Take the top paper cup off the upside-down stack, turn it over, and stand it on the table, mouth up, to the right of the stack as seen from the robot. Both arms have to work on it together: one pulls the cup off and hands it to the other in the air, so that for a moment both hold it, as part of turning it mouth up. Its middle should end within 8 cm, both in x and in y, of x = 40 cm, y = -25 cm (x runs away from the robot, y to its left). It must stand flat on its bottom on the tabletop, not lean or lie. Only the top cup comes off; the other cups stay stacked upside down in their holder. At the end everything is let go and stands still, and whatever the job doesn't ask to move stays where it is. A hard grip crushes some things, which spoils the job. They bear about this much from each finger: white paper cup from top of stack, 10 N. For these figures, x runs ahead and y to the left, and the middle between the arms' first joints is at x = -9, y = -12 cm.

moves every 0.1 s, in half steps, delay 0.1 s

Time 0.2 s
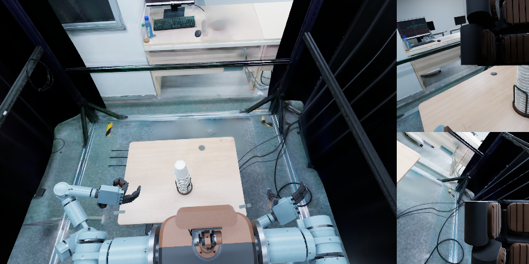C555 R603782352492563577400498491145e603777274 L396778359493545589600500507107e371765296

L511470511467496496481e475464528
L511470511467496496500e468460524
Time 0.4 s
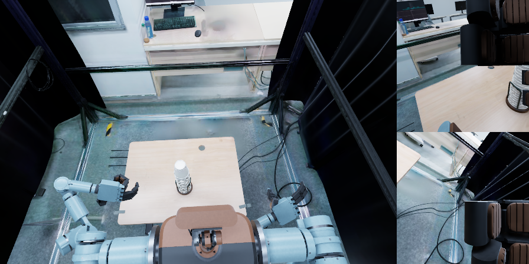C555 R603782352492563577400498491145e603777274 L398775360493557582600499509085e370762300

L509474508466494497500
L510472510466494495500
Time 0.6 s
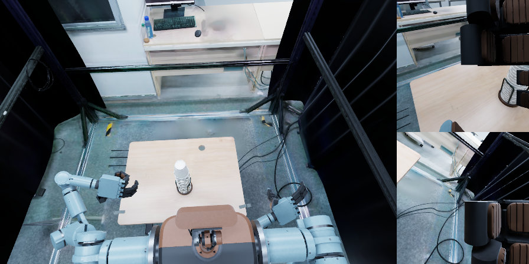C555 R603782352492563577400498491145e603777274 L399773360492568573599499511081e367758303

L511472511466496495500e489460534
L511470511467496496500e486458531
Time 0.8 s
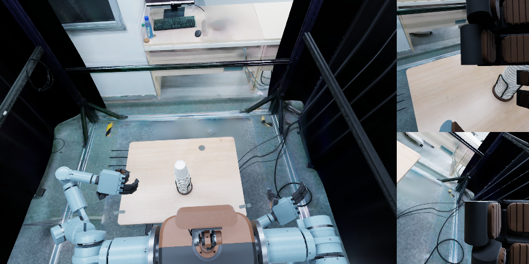C555 R603781352492563577400498491145e603777274 L400770360493577563599499513081e367754307

L509472508466494497500
L506482508483496497500
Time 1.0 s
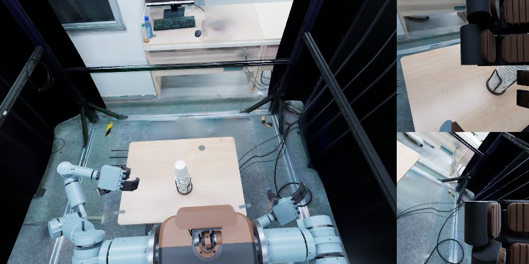C555 R603781352492563577400498491145e603777274 L401768361492585551599500515081e366751310

L503492506
L501498504
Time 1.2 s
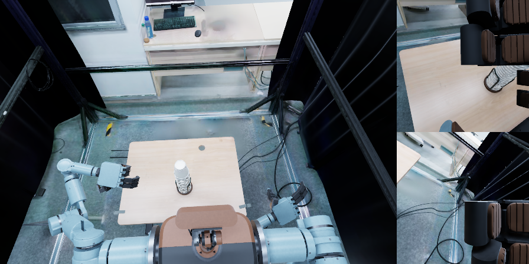C555 R603781352492563577400498491145e603777274 L401766362493588548599500516081e366749312

L501498504
L500498503
hold
L517498514499498499500e510500510
L561500541494496492500e534500528
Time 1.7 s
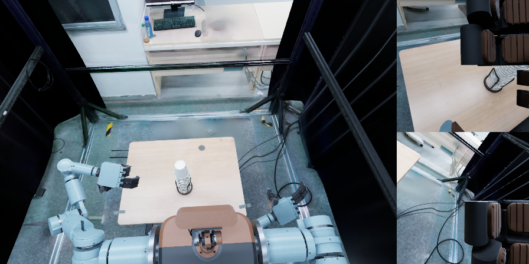C555 R603781352492563577400498491145e603777274 L402766362493588547599499516081e367749313

L618498572491496486500e564498549
L666494588490498487500e588490565
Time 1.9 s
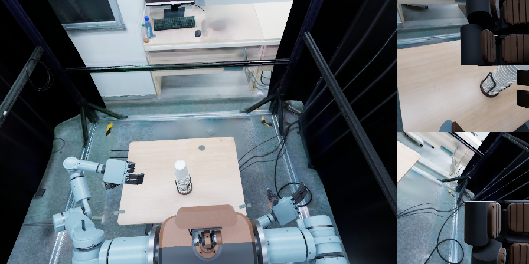C555 R603781352492563577400498491145e603777274 L411766368495589545598496519081e372749317

L696486587491500492500e605480570
L705480571494502500500e611468565
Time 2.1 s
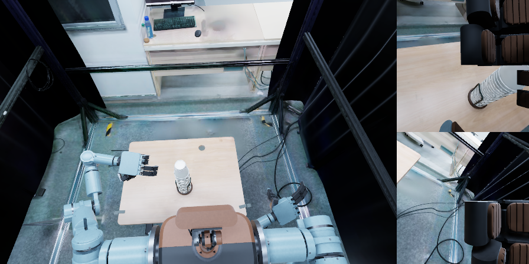C555 R603781352492563577400498491145e603777274 L430766378498591541598493520082e381748323

L693478550499506507500e603460552
L654480529503506508500e584462538
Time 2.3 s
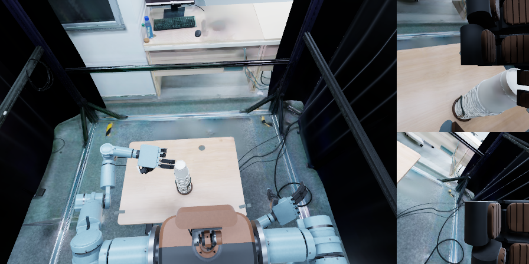C555 R603781352492563577400498491145e603777274 L451764385497592539598494520082e393744330

L595486512503504506500e551476520
L535494501e518490507
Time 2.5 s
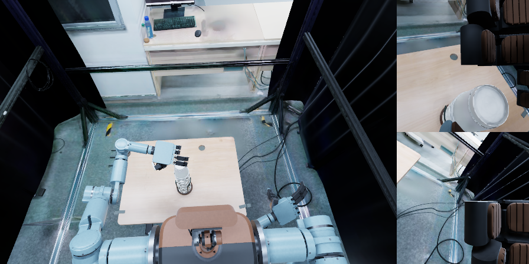C555 R603781352492563577400498491145e603777274 L465762387496591540598497518082e400741333

L506498500
hold
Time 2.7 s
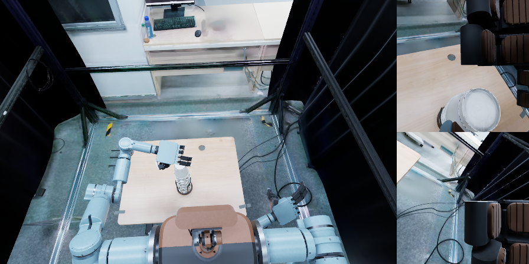C555 R603781352492563577400498491145e603777274 L468762387495591540599498517082e402740334

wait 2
L500510500
L501520499
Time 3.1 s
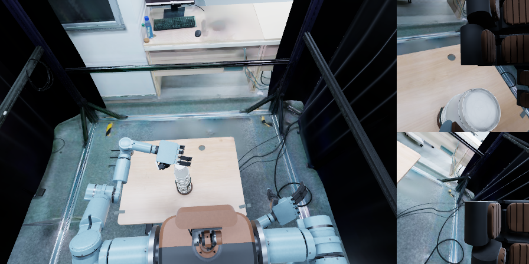C555 R603781352492563577400498491145e603777274 L468762387495591540599497517082e402740334

L503524497
L503524497
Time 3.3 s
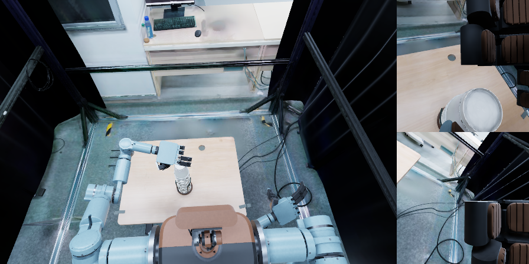C555 R603781352492563577400498491145e603777274 L468764387495591541598497517082e402741334

L503524497
L503524497
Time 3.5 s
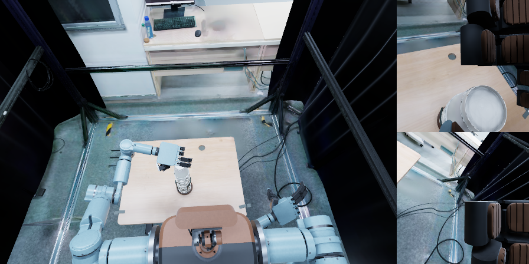C555 R603781352492563577400498491145e603777274 L468767387495591541598497517082e402742333

L503524497
L503524497
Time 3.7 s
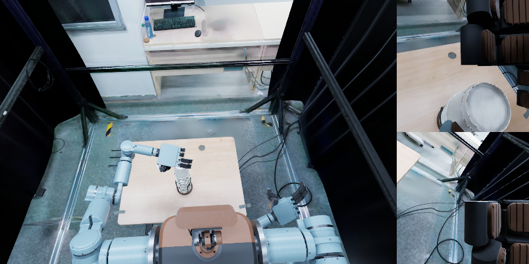C555 R603781352492563577400498491145e603777274 L468769387495591541598497517082e402742332

L503526497497500500495
L503528497497500500495
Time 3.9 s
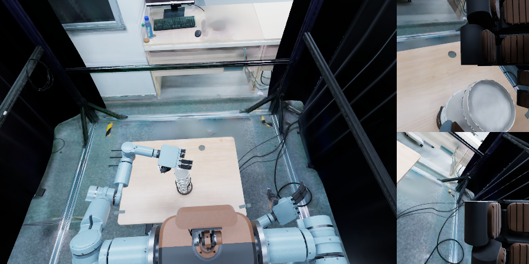C555 R603781352492563577400498491145e603777274 L469772387495591541598497517081e403743332

L504524499500500500493
L504520499500500500493
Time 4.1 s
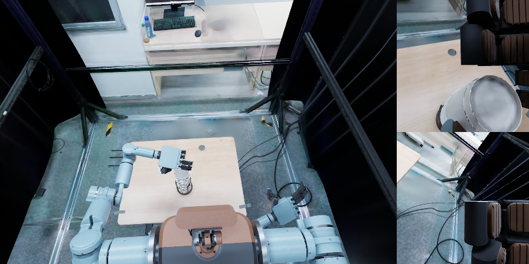C555 R603781352492563577400498491145e603777274 L469774387495591540598497517076e403744332

L504514499500500500493
L504510499500500500493
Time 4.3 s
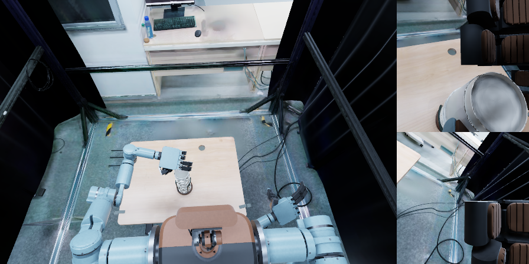C555 R603781352492563577400498491145e603777274 L469776387495591540598497517068e404744332

L501506499500500500493
L500502500500500500493
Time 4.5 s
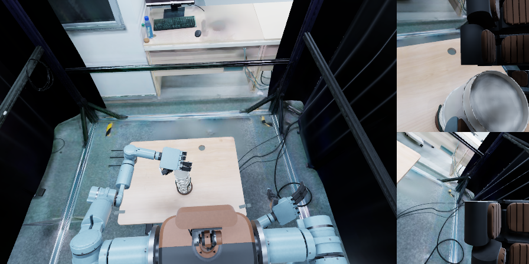C555 R603781352492563577400498491145e603777274 L470777386495591540598497517061e404744331

L500500500500498500493
L500500500500498500493
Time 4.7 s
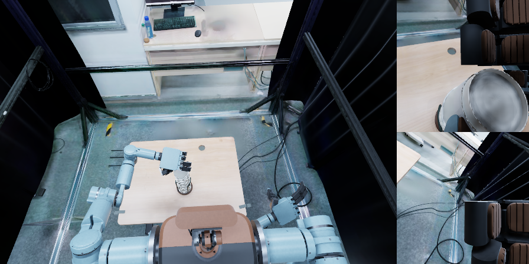C555 R603781352492563577400498491145e603777274 L470777386495591540598497518057e404745331

L500490500500500500493
L500478500500500500493
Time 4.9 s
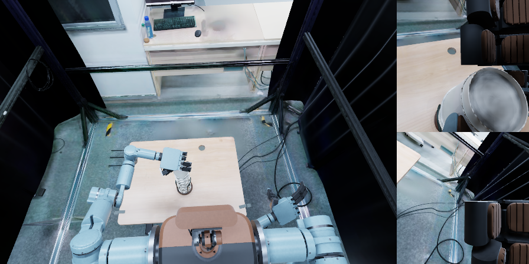C555 R603781352492563577400498491145e603777274 L470777386495592540598497518055e404745331

L500472500500500500495
L500472500500500500495
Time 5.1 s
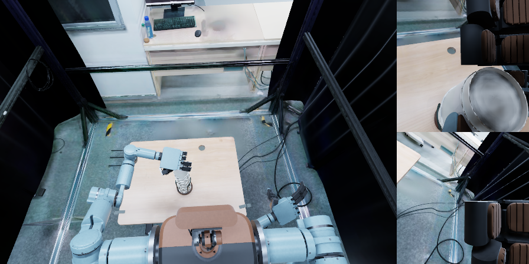C555 R603781352492563577400498491145e603777274 L470775386495592539598498518055e404745331

L501472501500500500507
L500472503
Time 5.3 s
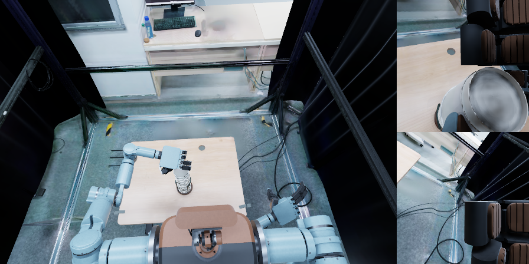C555 R603781352492563577400498491145e603777274 L470773386495592539598498518055e404744332

L499470501
L500472500
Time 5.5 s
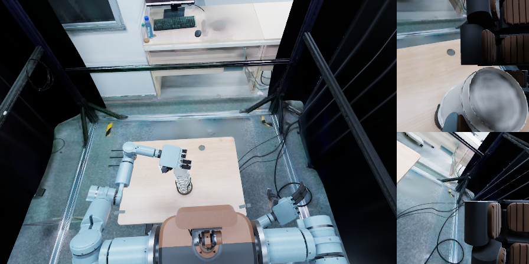C555 R603781352492563577400498491145e603777274 L470770386495592539598498517055e403743332

L500472500
L500472500
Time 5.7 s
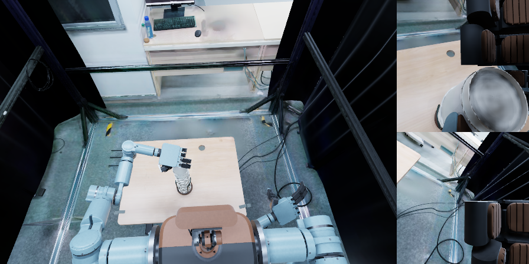C555 R603781352492563577400498491145e603777274 L470767386495592539598498517055e403742333

L499472501
L499472501
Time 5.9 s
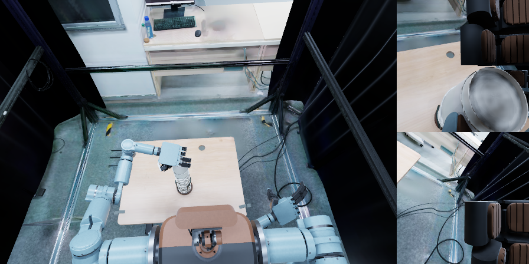C555 R603781352492563577400498491145e603777274 L470764386495592539598498517055e403741333

L501470501
L501470501
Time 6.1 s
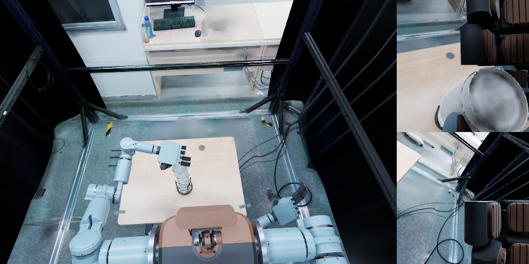C555 R603781352492563577400498491145e603777274 L470761386495592539598498518055e403740334

L500472500
L500472500
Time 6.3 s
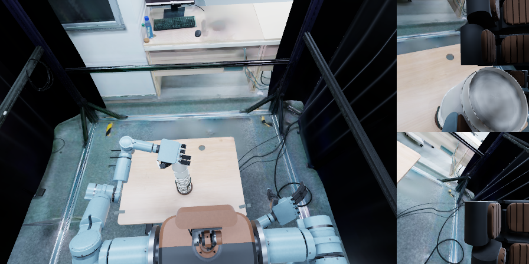C555 R603781352492563577400498491145e603777274 L470758386495592539598498518055e403739334

L500484500
L500494500
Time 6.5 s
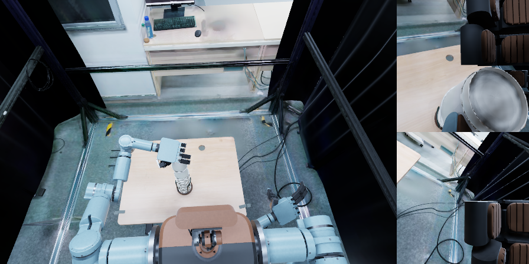C555 R603781352492563577400498491145e603777274 L470755386495592539598498517055e403738335

hold
hold
